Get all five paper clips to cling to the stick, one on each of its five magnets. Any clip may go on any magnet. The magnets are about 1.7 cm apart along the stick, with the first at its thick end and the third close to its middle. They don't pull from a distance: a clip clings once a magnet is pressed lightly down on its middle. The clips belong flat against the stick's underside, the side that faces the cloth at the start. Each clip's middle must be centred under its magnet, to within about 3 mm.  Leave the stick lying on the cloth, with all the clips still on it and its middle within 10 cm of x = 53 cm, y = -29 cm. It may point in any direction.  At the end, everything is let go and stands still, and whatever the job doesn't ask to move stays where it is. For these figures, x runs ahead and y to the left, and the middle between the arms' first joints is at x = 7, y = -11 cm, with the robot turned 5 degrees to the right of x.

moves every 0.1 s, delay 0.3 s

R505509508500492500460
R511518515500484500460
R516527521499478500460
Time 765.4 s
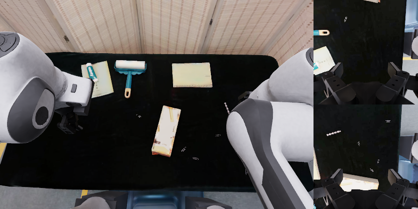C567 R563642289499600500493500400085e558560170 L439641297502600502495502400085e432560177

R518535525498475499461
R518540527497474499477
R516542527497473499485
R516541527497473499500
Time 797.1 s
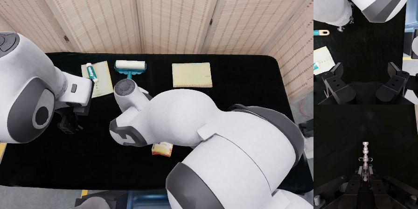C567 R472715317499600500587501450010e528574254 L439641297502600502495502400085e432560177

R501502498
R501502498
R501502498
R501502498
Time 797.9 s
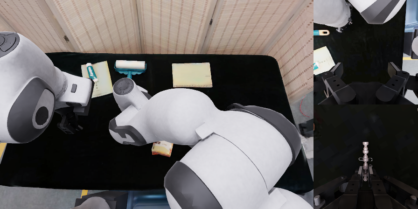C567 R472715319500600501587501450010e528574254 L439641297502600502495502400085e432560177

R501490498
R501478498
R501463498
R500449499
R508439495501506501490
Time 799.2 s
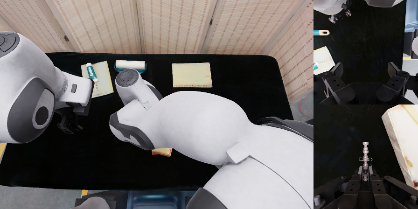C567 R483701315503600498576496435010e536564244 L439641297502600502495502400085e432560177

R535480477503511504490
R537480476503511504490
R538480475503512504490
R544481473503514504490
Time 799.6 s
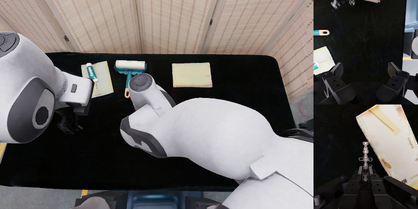C567 R494700310504600497568495427010e540561238 L439641297502600502495502400085e432560177

R535481477503510504490
R537482476504511504490
R538482475504512504490
R543483472504514504490
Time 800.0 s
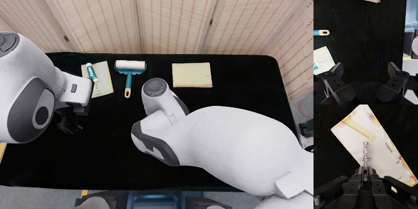C567 R504700305504600497559495420010e544558233 L439641297502600502495502400085e432560177

R534483476504511504490
R536484476504511504490
R538484475504512504490
R543486472504514504490
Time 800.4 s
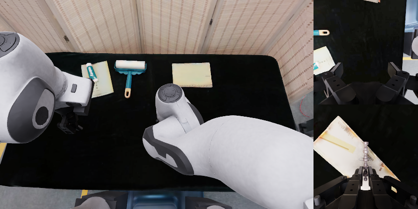C567 R514700300503600497550495414010e548555228 L439641297502600502495502400085e432560177

R534486477504511504490
R535486476504511503490
R536486475504512503490
R541488473505514503490
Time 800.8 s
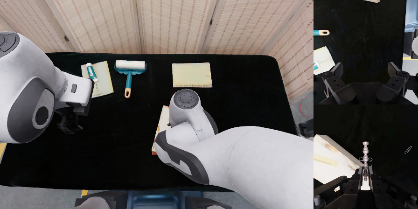C567 R525699295503600496541495409010e552554223 L439641297502600502495502400085e432560177

R533488478505510503490
R535488476505511503490
R537489475505511502490
R542490473505513502490
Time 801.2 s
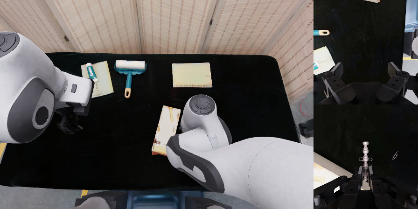C567 R535700290502600496530495405010e556552218 L439641297502600502495502400085e432560177

R533489478505510502490
R535490477503510501490
R536491476501511501490
R542492473499512500490
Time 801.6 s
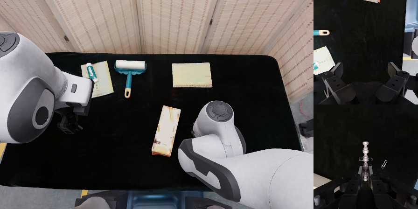C567 R545700285501600495518495402010e559552213 L439641297502600502495502400085e432560177

R533492477499509500490
R533492476499510500490
R534493474498510501490
R539494471497512501490
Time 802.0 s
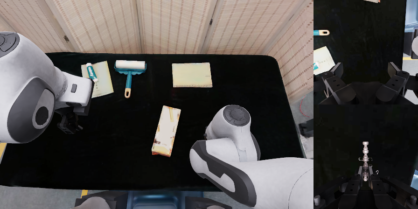C567 R556700281501600491508491401010e561552209 L439641297502600502495502400085e432560177

R530493476498509501490
R530495476499509501490
R531496475500510501490
R536498473499511501490
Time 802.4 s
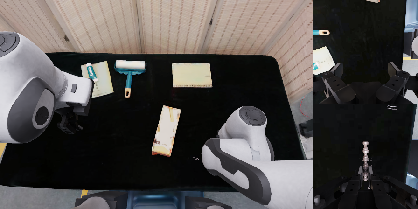C567 R566701276500599485496485401010e562552208 L439641297502600502495502400085e432560177

R527497477500508501490
R525499478501509501490
R521501480502508501490
R521502480502508502490
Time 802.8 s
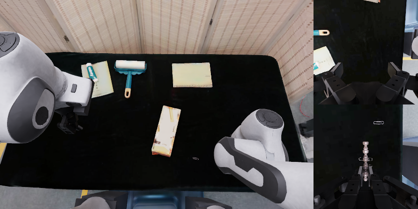C567 R577702271498598482485482403010e563552207 L439641297502600502495502400085e432560177

R519503481502508501490
R512502486502505501490
R509504488502505501490
R506506490503505501490
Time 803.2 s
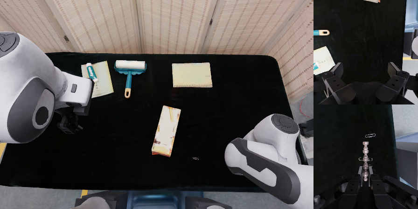C567 R584703267496598481475481405010e564552207 L439641297502600502495502400085e432560177

R506507491503506501490
R506508491503507500490
R505508491503507500490
R503507492503506500490
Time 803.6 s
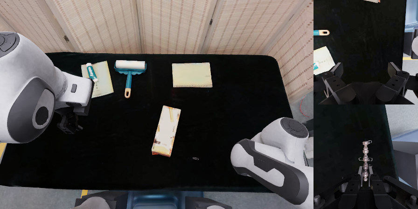C567 R587704265495598481470480407010e565552207 L439641297502600502495502400085e432560177

R501507493503506500490
R500507494503507501490
R498506495503506501490
R497504496503504501490
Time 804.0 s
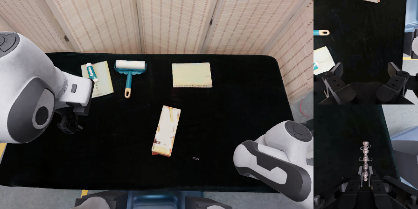C567 R590705263494598482464481409010e566552209 L439641297502600502495502400085e432560177

R496503497503503501490
R495502498503502501490
R495501498503502501490
R495501498503502501490
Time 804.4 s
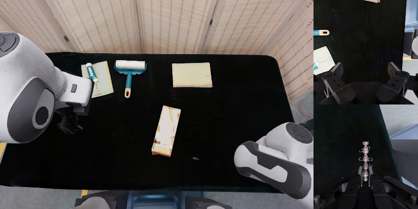C567 R590707263494598482461481410010e567552210 L439641297502600502495502400085e432560177

R495500497503502501490
R496500497
R497499499
R498497500
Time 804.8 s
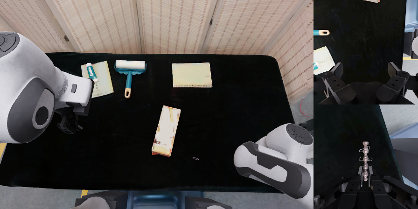C567 R590707263493598483459482411010e567552211 L439641297502600502495502400085e432560177

R499496501
R499496501
R499496501
R499496501
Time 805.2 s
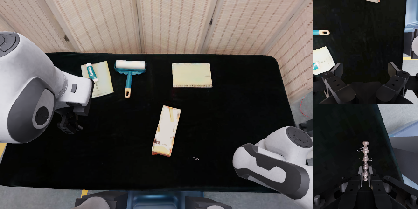C567 R589708262493598484458482411010e566552211 L439641297502600502495502400085e432560177

R499497501
R499497500
R499498499
R499499498
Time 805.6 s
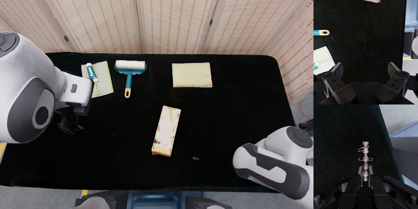C567 R589707263493599485459483410010e566552210 L439641297502600502495502400085e432560177

hold
hold
hold
hold
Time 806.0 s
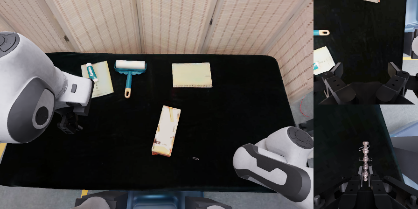C567 R589707263493599485459484410010e566552209 L439641297502600502495502400085e432560177

hold
hold
hold
hold
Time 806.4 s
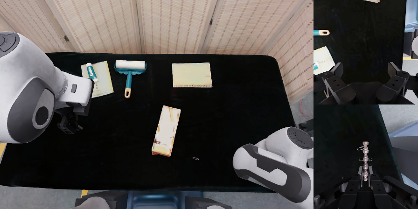C567 R589707262493599485459483410010e566552209 L439641297502600502495502400085e432560177

R503506503
R504512504501499499490
R504513504
R504517504
R503521501
R503521500
R502523499
R502523499
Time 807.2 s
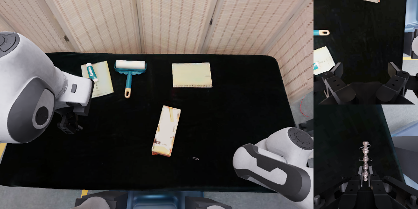C567 R589707263493599487459485410010e566552210 L439641297502600502495502400085e432560177

R501520500
R501520500
R500519500498500499490
R500519500
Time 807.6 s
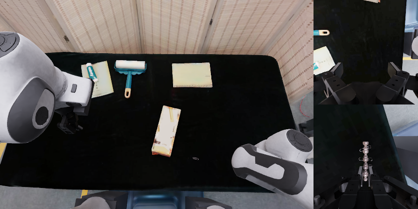C567 R590710263492599487459485410010e567552214 L439641297502600502495502400085e432560177

R499520500497499499490
R500518501497499499490
R501516502
R502514503
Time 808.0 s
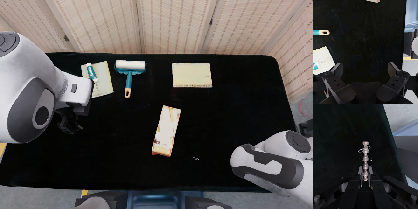C567 R589712262492599487459484410010e568553217 L439641297502600502495502400085e432560177

R503512504
R503512505
R502512503
R502511498
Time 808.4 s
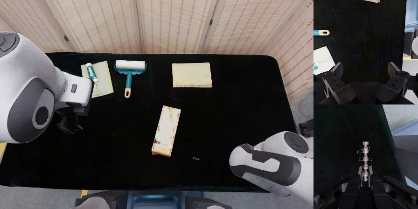C567 R589713262491599486459484410010e568553220 L439641297502600502495502400085e432560177

R501510495497500500490
R501507494
R500503495
R500501496
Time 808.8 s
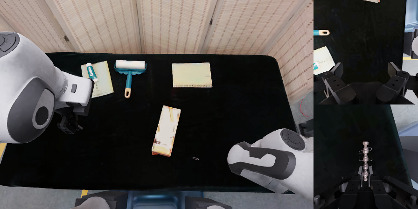C567 R589715264493599485460484410010e568554223 L439641297502600502495502400085e432560177

R500501495
R500501495
R500501495
R500501495
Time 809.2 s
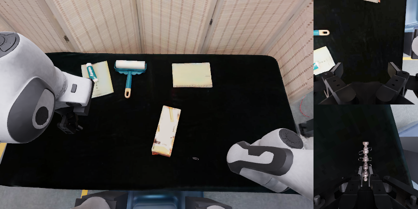C567 R590716263493599485459483410010e569554225 L439641297502600502495502400085e432560177

R500501495
R500501495
R500501495
R500501495
R500501495
R499501496
R499501496
R498501496
R498501496
R498501496
R498501496
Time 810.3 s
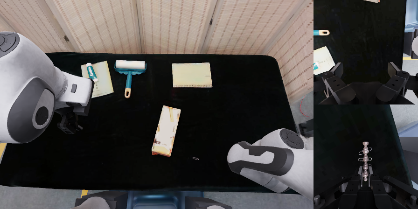C567 R590716263493599485459483410010e569554224 L439641297502600502495502400085e432560177

R498488496
R498476497
R492469503500508500490
R485462511502517499490
R477462520504522498490
R469464525505524498490
R462470525505525498490
R457475524504526499490
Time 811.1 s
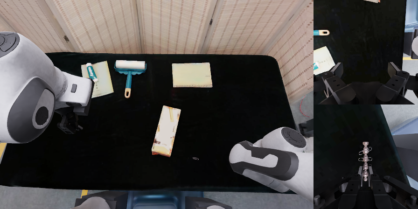C567 R588712263491598483449481416010e568553220 L439641297502600502495502400085e432560177

R456479521503527499490
R457481519503527499490
R459482519503527499490
R460483521504527498490
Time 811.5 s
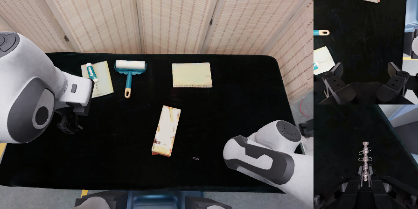C567 R578708270489599487429484431010e565552215 L439641297502600502495502400085e432560177

R461484522506527496490
R461484523507527495490
R466486519507523494490
R472488515506519493490
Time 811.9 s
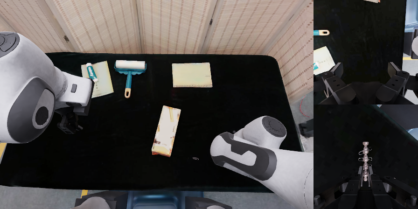C567 R567707275488599490413485452010e562552216 L439641297502600502495502400085e432560177

R477489511505516492490
R481490510505515492490
R481492512504516493490
R483494513504517494490
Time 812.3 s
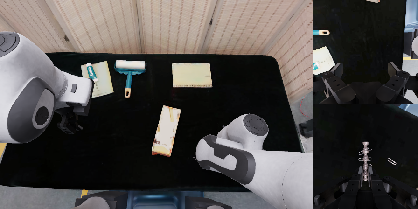C567 R558707280493600495405492471010e559552216 L439641297502600502495502400085e432560177

R485495513503517495490
R491495512503512496490
R493496513502511497490
R494497514502511498490
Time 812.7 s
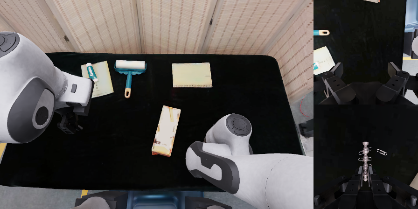C567 R550706281498600498401497486010e556552216 L439641297502600502495502400085e432560177

R494497514502511498490
R494497514502511498490
R494497513502510498490
R495496513502508498490
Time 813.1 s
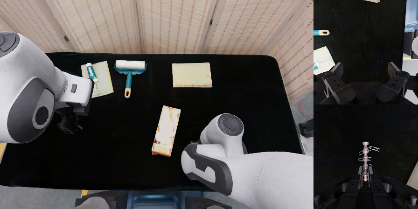C567 R547707282498600498400498496010e555552218 L439641297502600502495502400085e432560177

R496497512502509498490
R496497512502510498490
R498496511503508498490
R500495511503505498490
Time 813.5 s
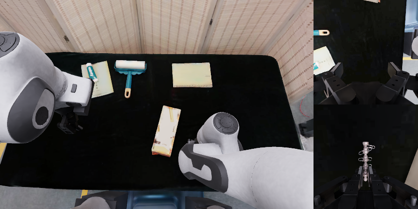C567 R545708283499600498400499504010e554553220 L439641297502600502495502400085e432560177

R502494510502503499490
R502493510502502499490
R502493510502502499490
R502493509502502499490
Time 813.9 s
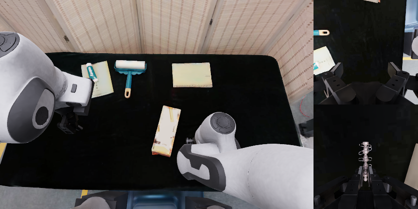C567 R544709284499600498400499509010e554553222 L439641297502600502495502400085e432560177

R502493508502502498490
R502495504
R501496501
R501497499
